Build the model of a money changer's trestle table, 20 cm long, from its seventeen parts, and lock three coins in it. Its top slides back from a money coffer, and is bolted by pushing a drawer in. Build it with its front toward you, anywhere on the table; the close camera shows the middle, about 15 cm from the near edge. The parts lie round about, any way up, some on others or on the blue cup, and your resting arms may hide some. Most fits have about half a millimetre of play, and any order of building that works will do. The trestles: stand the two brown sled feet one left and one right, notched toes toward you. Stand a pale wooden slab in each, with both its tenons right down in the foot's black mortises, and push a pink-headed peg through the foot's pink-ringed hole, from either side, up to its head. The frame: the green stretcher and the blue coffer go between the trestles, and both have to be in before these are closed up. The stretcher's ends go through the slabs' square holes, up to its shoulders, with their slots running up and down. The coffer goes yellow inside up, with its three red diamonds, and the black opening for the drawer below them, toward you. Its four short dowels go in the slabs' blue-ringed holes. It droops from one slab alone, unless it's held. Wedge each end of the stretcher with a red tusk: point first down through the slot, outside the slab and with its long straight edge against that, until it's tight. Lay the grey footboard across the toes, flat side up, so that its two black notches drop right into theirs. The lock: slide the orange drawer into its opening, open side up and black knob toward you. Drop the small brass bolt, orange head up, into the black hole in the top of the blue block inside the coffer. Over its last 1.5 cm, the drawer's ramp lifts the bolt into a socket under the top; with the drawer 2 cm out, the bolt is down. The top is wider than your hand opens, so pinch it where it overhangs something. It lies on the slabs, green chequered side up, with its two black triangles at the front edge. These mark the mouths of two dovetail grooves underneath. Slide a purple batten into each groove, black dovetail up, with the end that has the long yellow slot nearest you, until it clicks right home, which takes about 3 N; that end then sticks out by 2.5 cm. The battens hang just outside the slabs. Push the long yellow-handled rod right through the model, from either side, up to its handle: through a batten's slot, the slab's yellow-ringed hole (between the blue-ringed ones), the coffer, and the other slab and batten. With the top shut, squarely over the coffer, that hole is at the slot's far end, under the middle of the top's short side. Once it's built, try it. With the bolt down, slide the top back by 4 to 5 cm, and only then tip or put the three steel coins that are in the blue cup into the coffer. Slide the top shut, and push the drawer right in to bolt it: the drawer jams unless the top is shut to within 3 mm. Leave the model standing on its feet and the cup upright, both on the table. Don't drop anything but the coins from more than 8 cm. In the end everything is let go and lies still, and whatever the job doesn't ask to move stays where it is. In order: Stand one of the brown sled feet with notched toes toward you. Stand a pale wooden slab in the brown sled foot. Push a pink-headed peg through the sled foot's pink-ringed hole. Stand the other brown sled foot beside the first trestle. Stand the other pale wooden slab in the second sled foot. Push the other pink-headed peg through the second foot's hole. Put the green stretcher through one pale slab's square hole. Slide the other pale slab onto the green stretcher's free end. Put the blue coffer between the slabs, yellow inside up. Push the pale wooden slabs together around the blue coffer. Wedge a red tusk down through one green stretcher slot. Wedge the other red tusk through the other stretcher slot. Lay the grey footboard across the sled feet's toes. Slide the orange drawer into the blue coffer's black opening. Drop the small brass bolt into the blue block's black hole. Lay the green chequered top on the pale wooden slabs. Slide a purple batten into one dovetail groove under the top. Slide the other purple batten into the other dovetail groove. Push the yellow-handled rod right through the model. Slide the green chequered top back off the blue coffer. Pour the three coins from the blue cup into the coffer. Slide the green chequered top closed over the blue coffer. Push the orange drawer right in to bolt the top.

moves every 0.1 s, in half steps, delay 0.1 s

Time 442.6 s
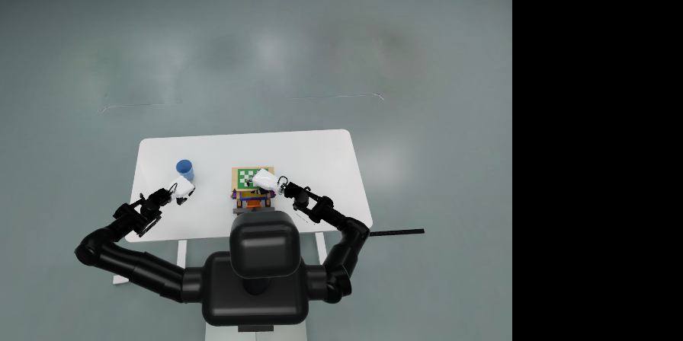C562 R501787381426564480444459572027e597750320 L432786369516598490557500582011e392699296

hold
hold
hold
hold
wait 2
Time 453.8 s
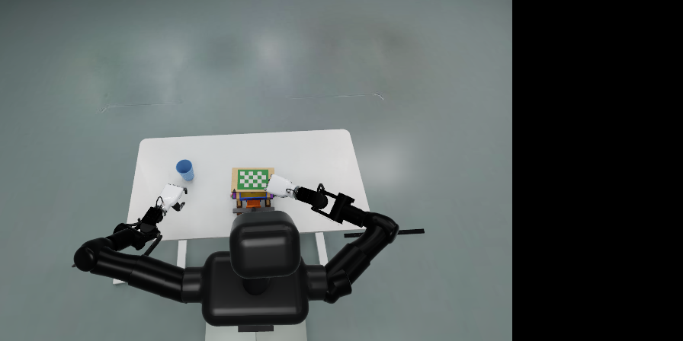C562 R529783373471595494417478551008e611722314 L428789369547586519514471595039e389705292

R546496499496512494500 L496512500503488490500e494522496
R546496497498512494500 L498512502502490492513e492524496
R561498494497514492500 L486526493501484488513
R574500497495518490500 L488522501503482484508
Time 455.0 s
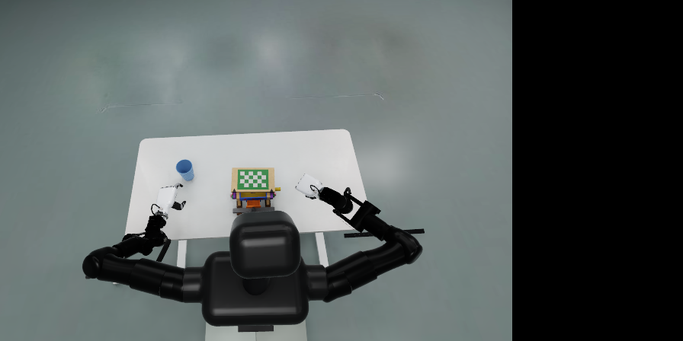C562 R564784372484598491434496575008e620714298 L424792378558567546478459589069e387724288

R546498499496512496500 L494536496497488490500
R544500499496512496500 L494540502499484486512
R554498497496514496500 L490528527507478480512
R542498499498510498500 L492546530506474474513
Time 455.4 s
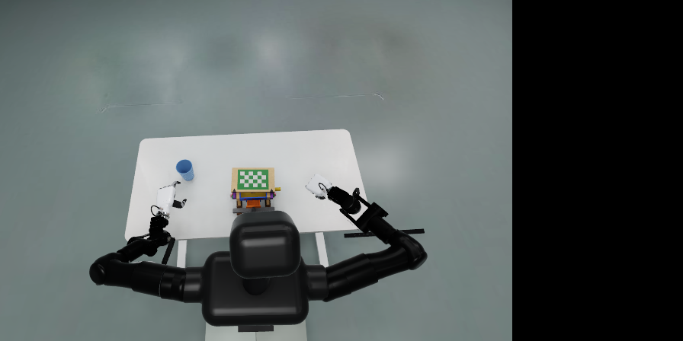C562 R575784372487599490442501581008e621713294 L422796382558559556463458583079e389737286

R514498499 L496548534506472472509
L498546540508472472506
L499548542508474474500
L499544548508474474500
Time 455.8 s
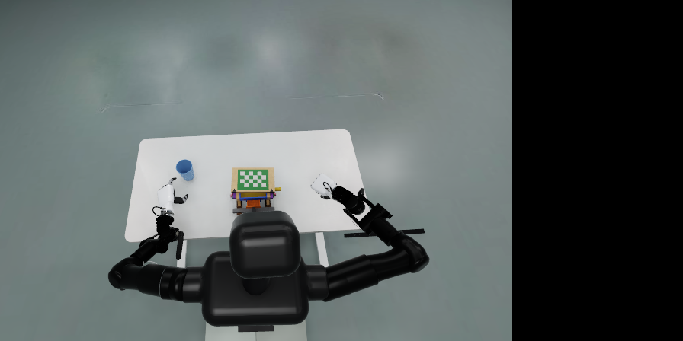C562 R577783372487599490443501582008e622712293 L418803391554545571440462570086e396754286

L501540550510476475500
L508526533507486482500e556556509
L510522527503488486500
L502522528503486486500
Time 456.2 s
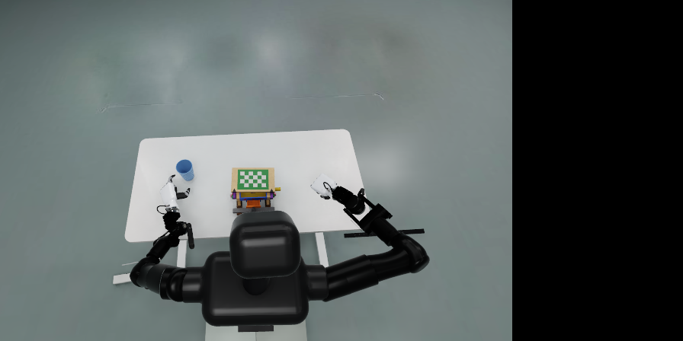C562 R577783372487599490443501582008e622712292 L417808399549535580427467560086e408766288

L500516532507486486500e555536517
L502510528507490488500e553534513
L513518513501496490500
L509510513500496494500
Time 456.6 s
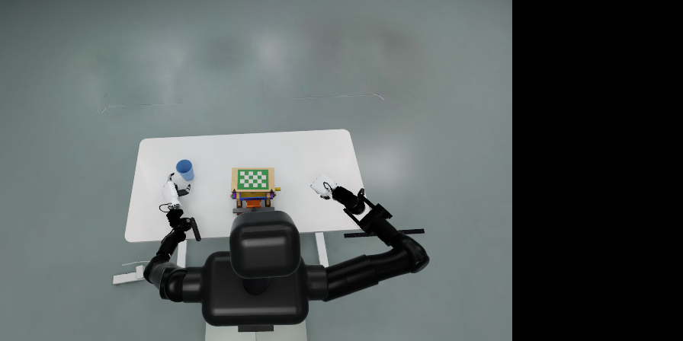C562 R577783371487599490443501582008e622712292 L416811403545529584420471553086e416771291

L501504516502494494500
L501502516504494494500e538518506
L501502514502496496500e540520504
L512516507498498494500
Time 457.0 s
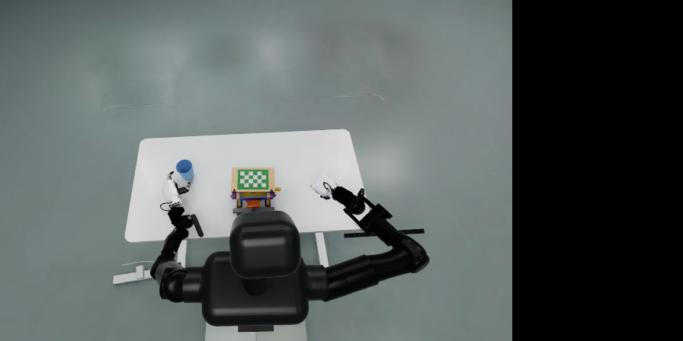C562 R577783371487599490443501582008e622712292 L415811407542526587418471549086e421773293

L507512508500496494500
L503504510502496494500
L503500508
L502498504
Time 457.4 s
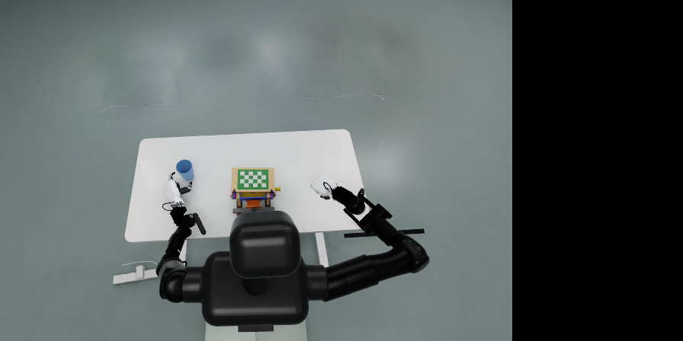C562 R577783371487599490443501582008e622712292 L416813408542525588416474547086e424775294

L500496502
hold
Le508504498
Le508504498
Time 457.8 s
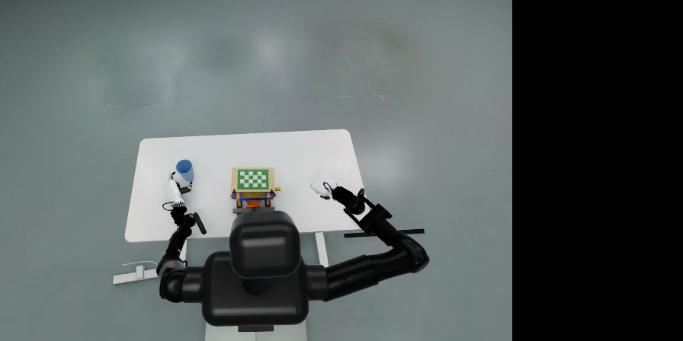C562 R577783371487599490443501582008e622712292 L415812408541524588416473547086e425775294

L506504500
L506502500
hold
hold
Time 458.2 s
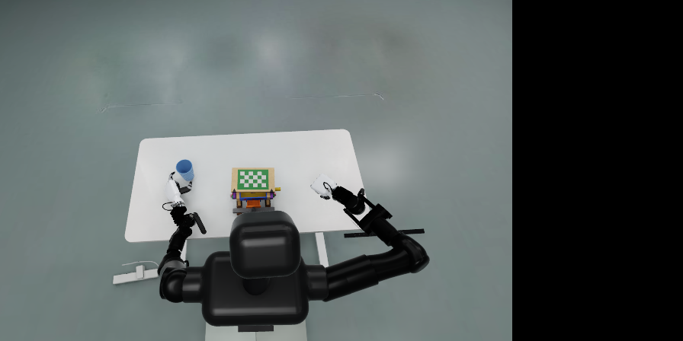C562 R577783371487599490443501582008e622712292 L416813408541524588416474547087e426775295

hold
L505502510
L509504517
L509502521
L505498512
L503498510
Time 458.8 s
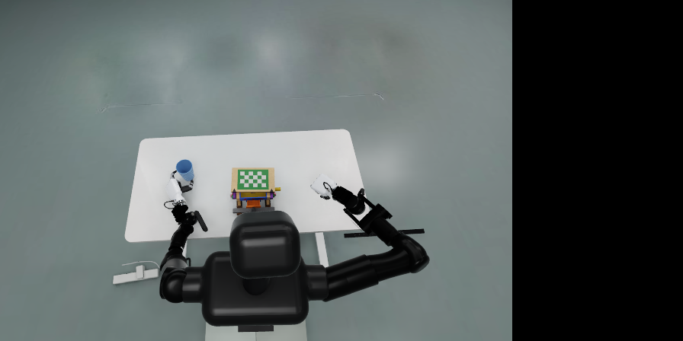C562 R577783371487599490443501582008e622712292 L417814410542524588416474547087e428775297

L503500510
L505500512e521502513
L505500512e521502513
L513506513
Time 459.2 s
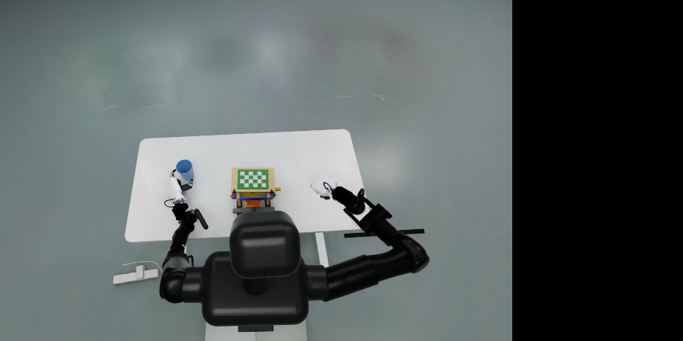C562 R577783371487599490443501582008e622712292 L418814412541524588416474547087e430775299

L507502510
L504498506500500500460
L502498502500500500460
L500498502502500500460
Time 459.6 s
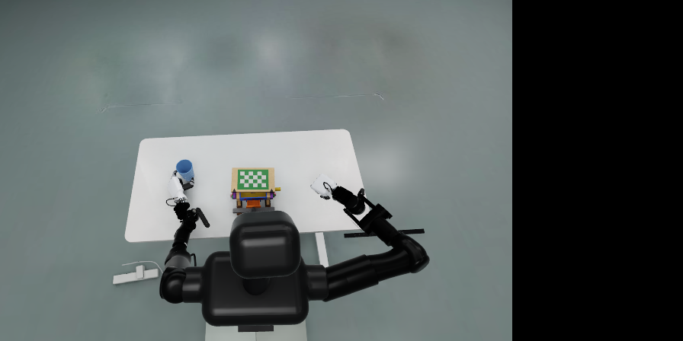C562 R577783371487599490443501582008e622712292 L418815413541525588416474547064e431774301

L502496502502500500460
L500496502500500498460
L500496502500500500460
hold
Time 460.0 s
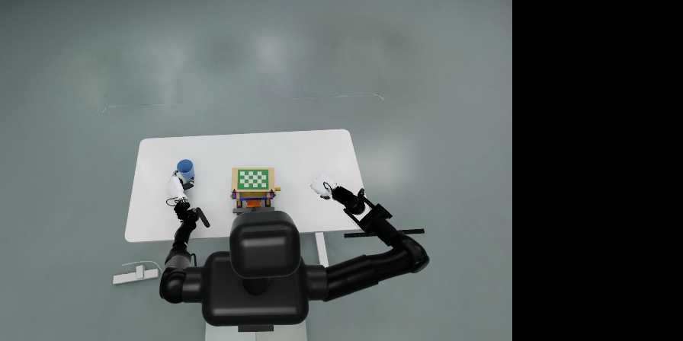C562 R577783371487599490443501582008e622712292 L419814413542524588416474547064e431774301

hold
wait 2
L500484500
L500470500
L512450497502510506490
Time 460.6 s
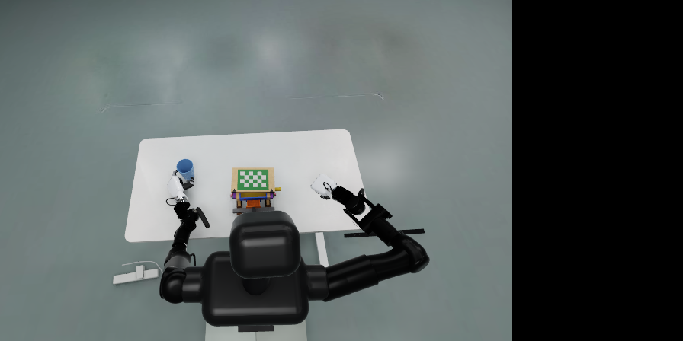C562 R577783371487599490443501582008e622712292 L419811414541524588416474547064e429774299

L520442493501518514490
L529442490501524520490
L533452488499526524490
L535458488499528524490
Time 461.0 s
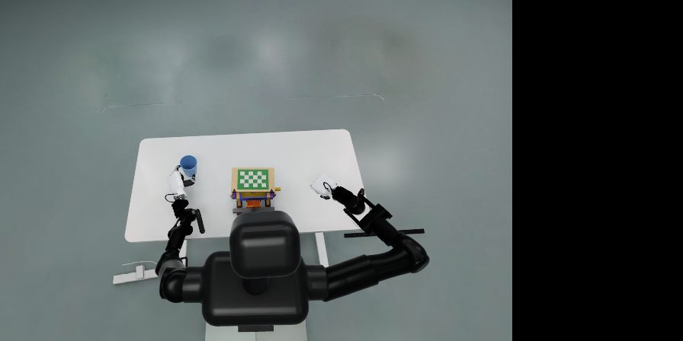C562 R577783371487599490443501582008e622712292 L426801412552531580429464560064e422774294

L535460488501528524490e471492480
L537464488500528526490e473490484
L541468488499528524490
L539466488498530526490
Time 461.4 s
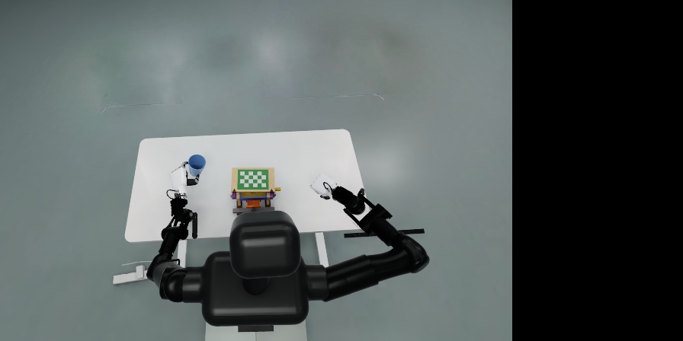C562 R577783371487599490443501582008e622712292 L435794409561542568450454573064e415771291

L537464490500530526490
L537464490500530526490
L539464492501530524490
L539466492503528524490
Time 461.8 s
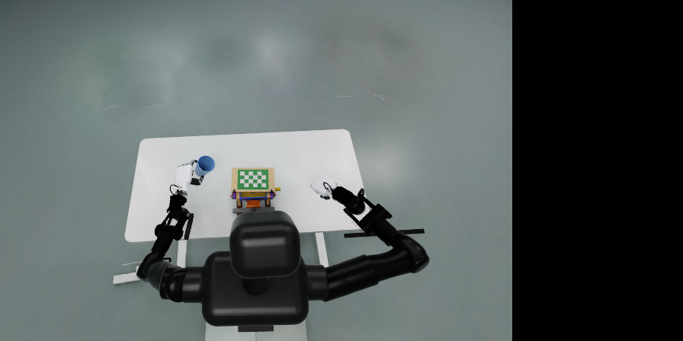C562 R577783371487599490443501582008e622712292 L444789406565554553476448582064e409766292

L541466492502528526490
L541466492500530526490
L540466494500530526490
L538466494500530526490
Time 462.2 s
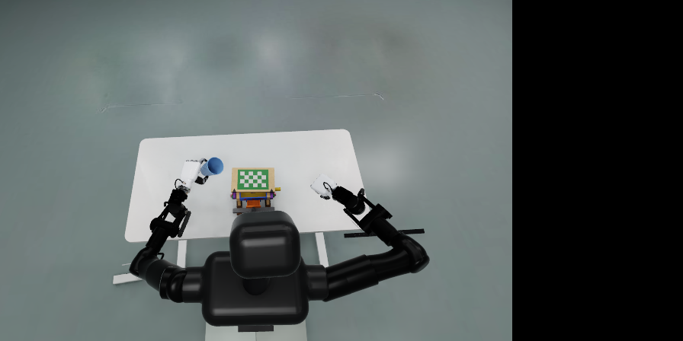C562 R577783371487599490443501582008e622712292 L452784404564566539504446584064e404760295

L540466494503530524490
L540466494503528524490
L543468493501528524490
L542468495501530524490
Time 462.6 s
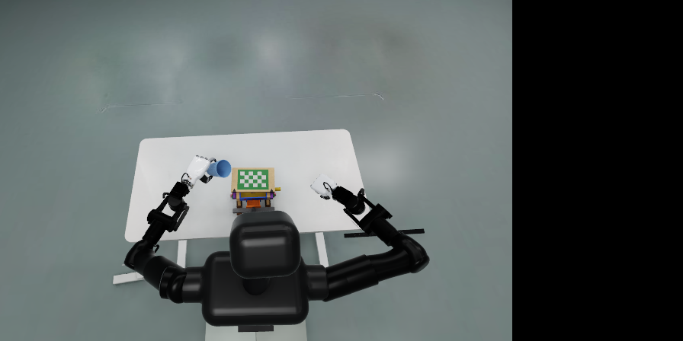C562 R577783371487599490443501582008e622712292 L461780401558577525531450581064e402754301

L542468497502530526490
L540468496502528526490
L542468497503530524490
L542470497503530524490
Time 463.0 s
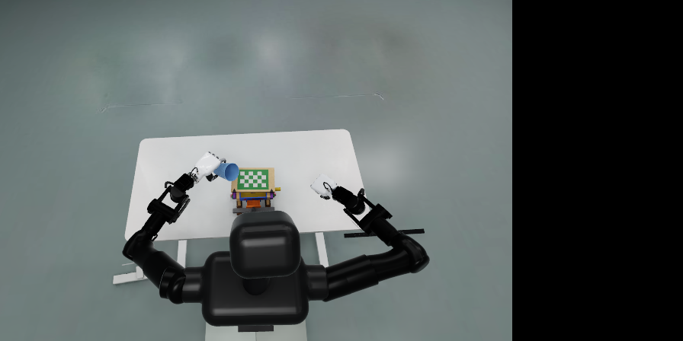C562 R577783371487599490443501582008e622712292 L469777399547587513557459571064e403747309

L542472497501528524490
L546472495501528522490
L546472497503530522490
L546476495503530524490e525442548
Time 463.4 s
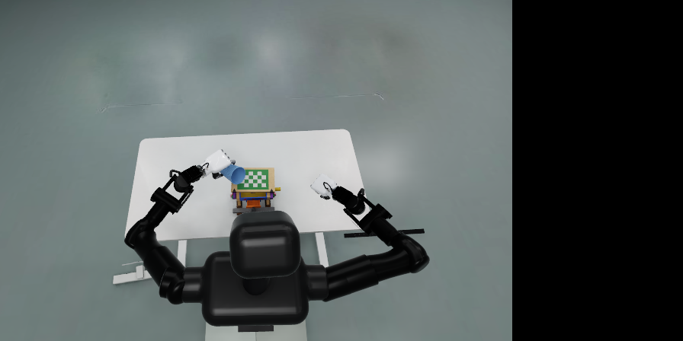C562 R577783371487599490443501582008e622712292 L477774396532595504577471557064e406739317

L546478497501528522490e527438546
L530470504505516512490
L528476504505514510490
L526496496499516514490
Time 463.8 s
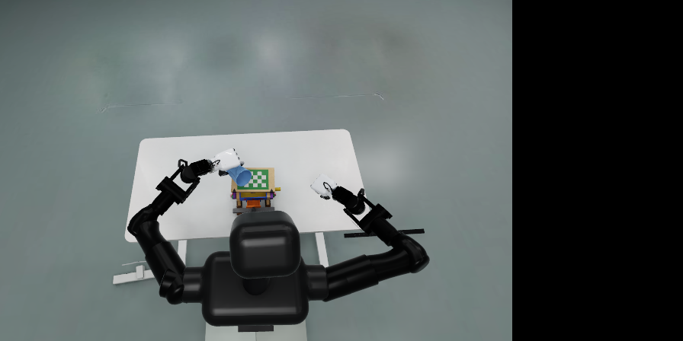C562 R577783371487599490443501582008e622712292 L483772395520598500588482545064e410731324

L528494498499516510490e523460523
L522492499502512508490e517456519
L516484505504508506490
L514490503502508504490
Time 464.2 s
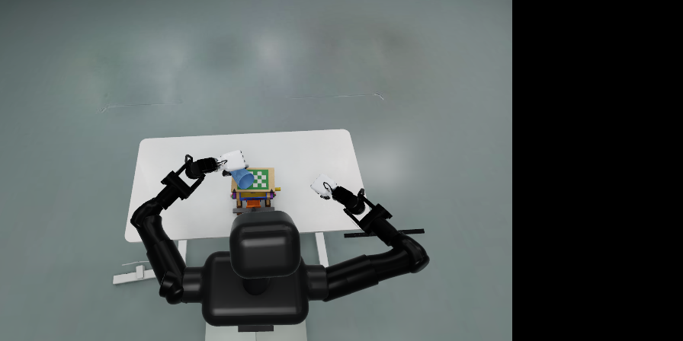C562 R577783371487599490443501582008e622712292 L487772395513599498592488537064e414726327

L514502499500508506490
L514502499502506506490
L514502497502506504490e511474509
L508502498e508472506
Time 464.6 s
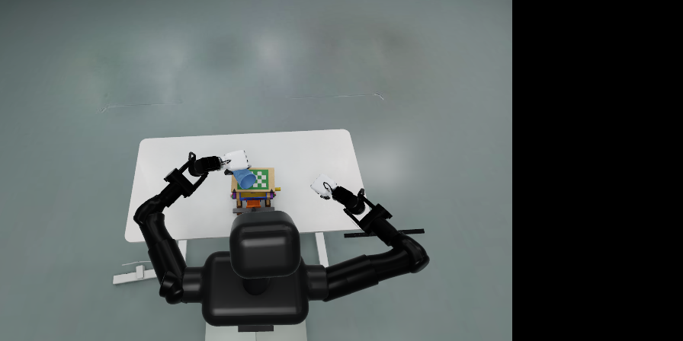C562 R577783371487599490443501582008e622712292 L489775393509600497594493532064e416723329

L504486506
L502490504
hold
hold
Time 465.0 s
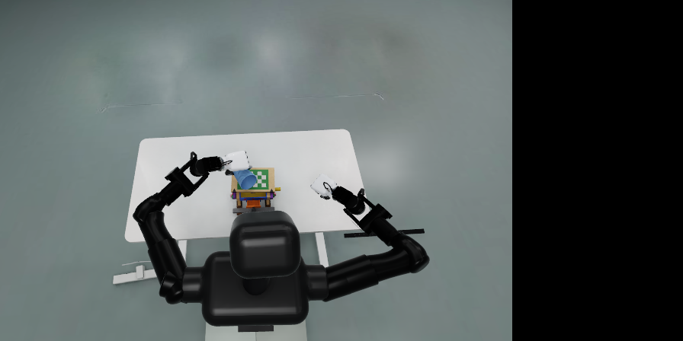C562 R577783371487599490443501582008e622712292 L489773394509600498594492532064e416721329

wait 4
L500502500504500504490
L500504498509500509490
L500508496517500511490
L500508494521498513490
L503508490519498513490e492484496
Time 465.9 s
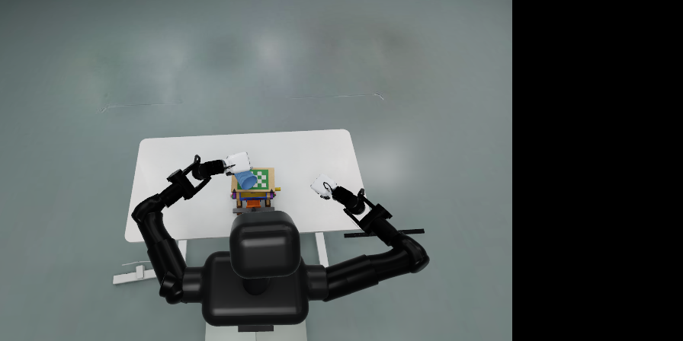C562 R577783371487599490443501582008e622712292 L489774394501600510595496532064e415720328

L505506488519500513490e496478498
L508494493523502513490
L509492491523502513490
L509494487521502513490
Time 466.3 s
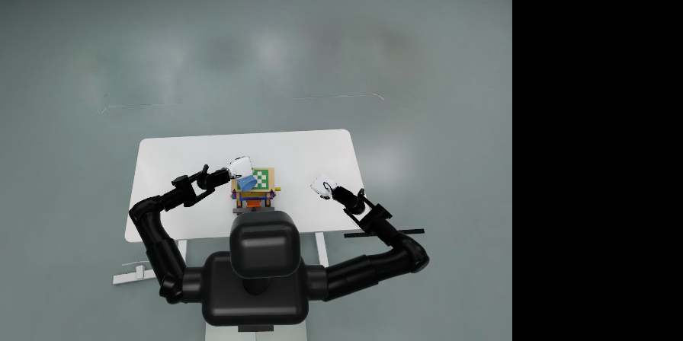C562 R577783371487599490443501582007e622712292 L490775392491597524595500532064e415717328

L509494487521500513490
L509492487523500513490e514470505
L511492485521502515490e520464507
L515480487521504513490
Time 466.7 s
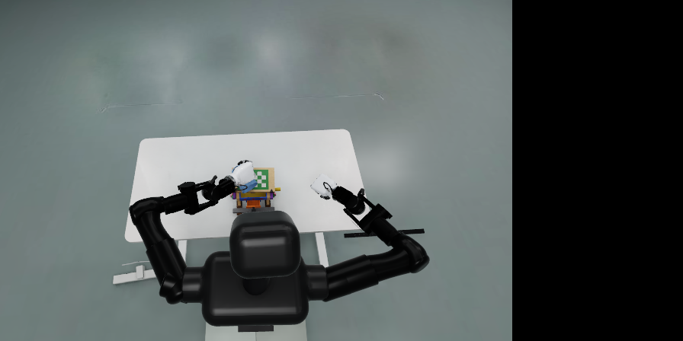C562 R577783371487599490443501582007e622712292 L490774390481590539594505533064e416714329

L517482487521502511490
L511492489515502509490
L511496489510502507490e522472507
L506496494508500506490e522466505
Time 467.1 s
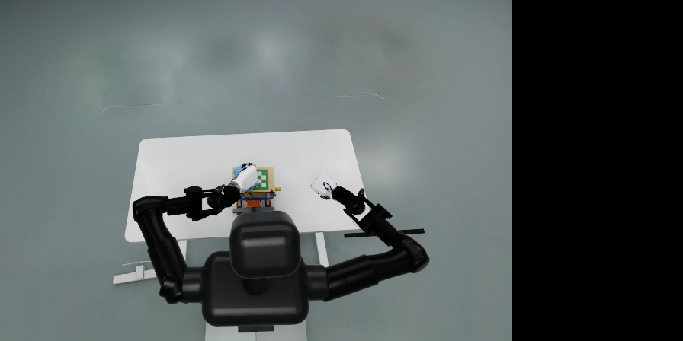C562 R577783371487599490443501582007e622712292 L491773388475584548594508534064e419711330

L512486495510504505490
L508490495508502502490
L504498494506500504490
L506498496508500504490e520482505
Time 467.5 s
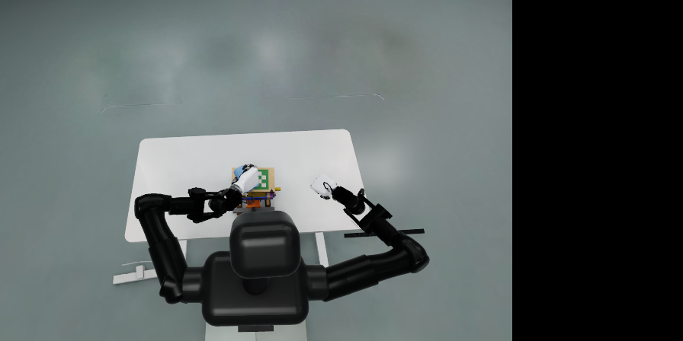C562 R577783371487599490443501582007e622712292 L493771387473581553594509534064e422708331

L506498494508502504490e522478505
L512488495508504504490
L508494495508502504490
L504498494508500504490
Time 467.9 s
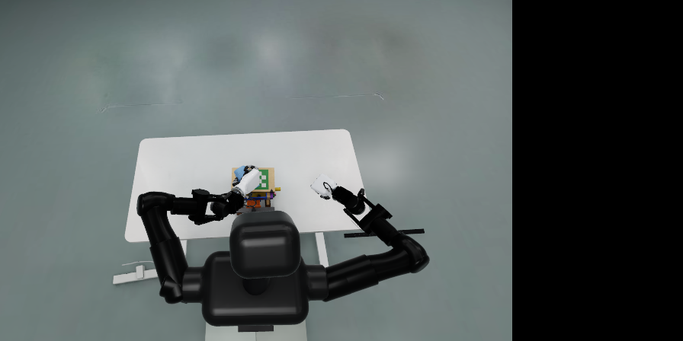C562 R577783371487599490443501582007e622712292 L493770387471577557593510534064e425706331

L506500492506500504490
L506500492506502504490
L506500494506502504490
L504500494506500504490
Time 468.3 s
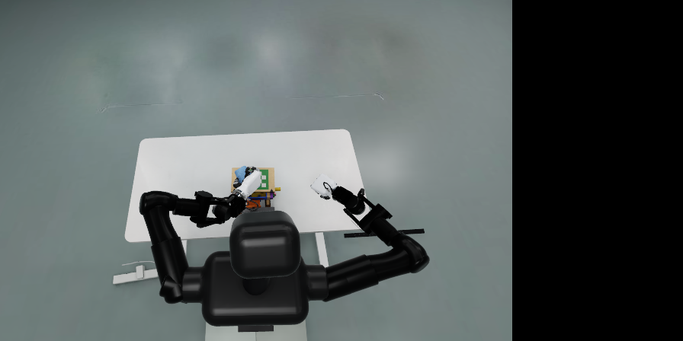C562 R577783371487599490443501582007e622712292 L494770386469573561593511535064e427706332

L504500494506500504490
L506502492506502504490
L504502492506502504490
L504502492506500504490
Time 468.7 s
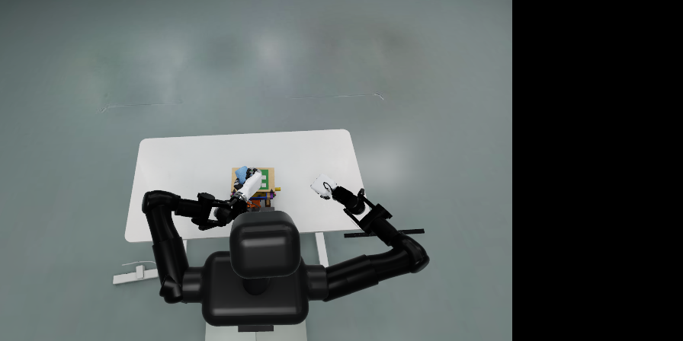C562 R577783371487599490443501582007e622712292 L495769385467569564593513535064e428707333

L504502492508500504490
L506502492506500504490
L506502492506502504490
L506502494506502504490
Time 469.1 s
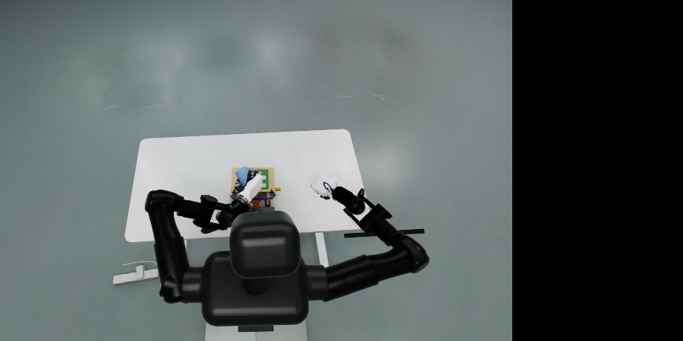C562 R577783371487599490443501582007e622712292 L495769384464565567592513536064e430708334

L504502494
L502502496
hold
hold
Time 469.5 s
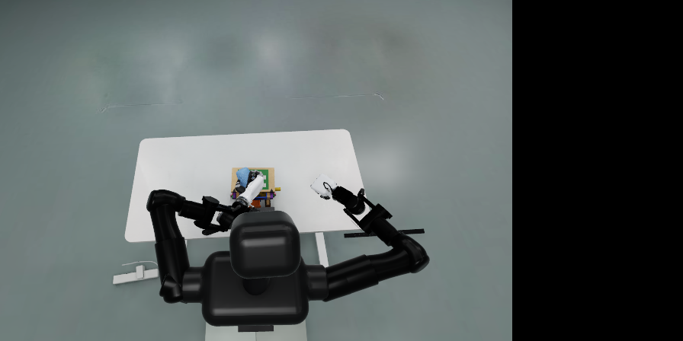C562 R577783371487599490443501582007e622712292 L495769383464563568592514536064e430708334

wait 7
L498496506494500496490
L495492510487500491490
L489488521479498485490
L482492527475498482490
L478496531473496482490
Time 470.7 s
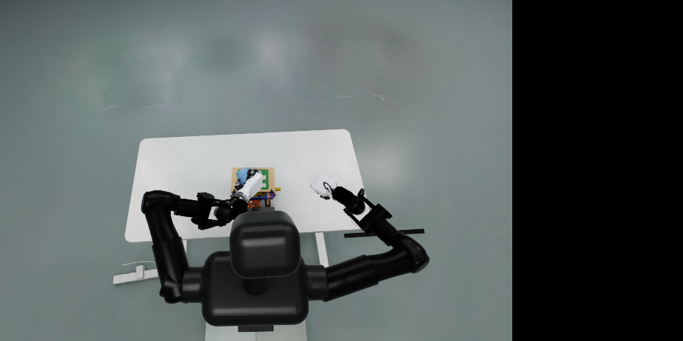C562 R577783371487599490443501582007e622712292 L495769385471576558594511533063e426705332

L480502529471496480490
L482504527471498480490
L480508525471498480490
L482508525471496480490
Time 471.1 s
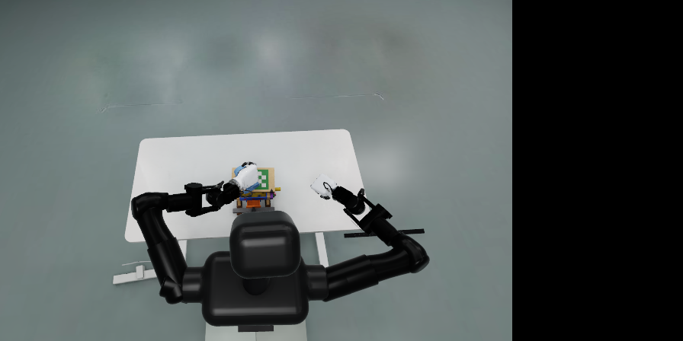C562 R577783371487599490443501582007e622712292 L492771389482590539595506531063e420704329

L485510523471496480490
L487506521471498480490
L487504519473498482490
L489500515485498489490
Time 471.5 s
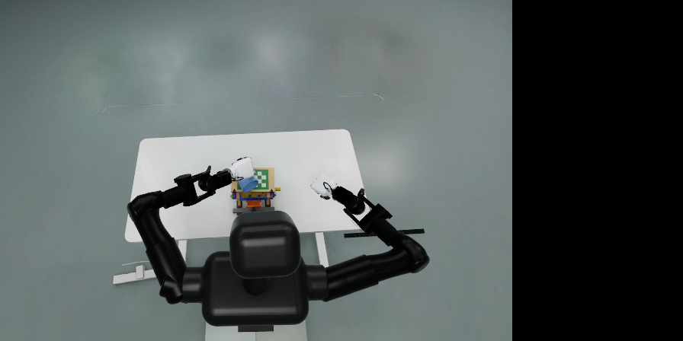C562 R577783371487599490443501582007e622712292 L490773392494598519595500532063e418706328

L493494512483500487490
L495486510475500482490
L491484515477498485490
L495488512481500487490
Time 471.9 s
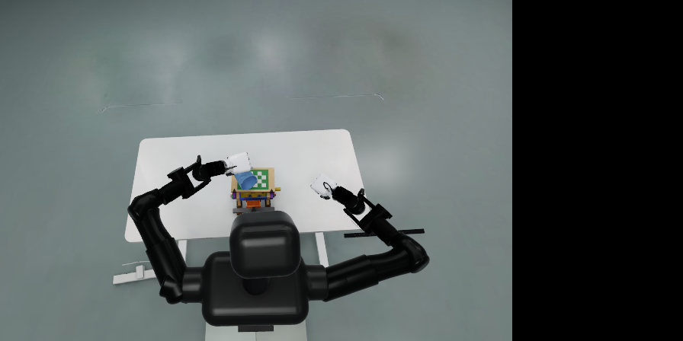C562 R577783371487599490443501582007e622712292 L489771394503600504595496532063e418707329

L500492506490500493490
L502496504
hold
hold
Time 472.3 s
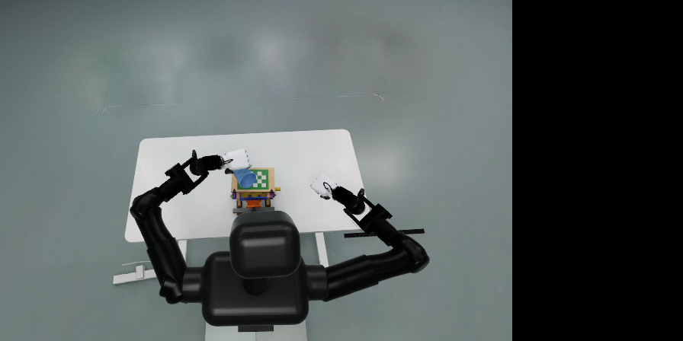C562 R577783371487599490443501582007e622712292 L489771394506600499594495532063e419708329

hold
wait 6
L490502503500492492490
L478504505501484486490
L460512506499476482490
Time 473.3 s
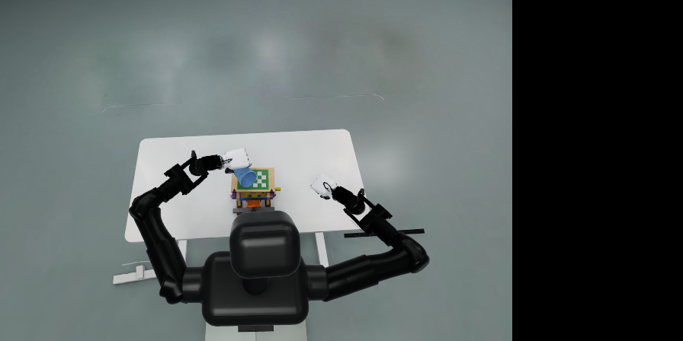C562 R577783371487599490443501582007e622712292 L487770395511599501592489537063e416709328

L453512507499472478490
L449514507499470476490
L449516507499470476490
L448518505499470476490
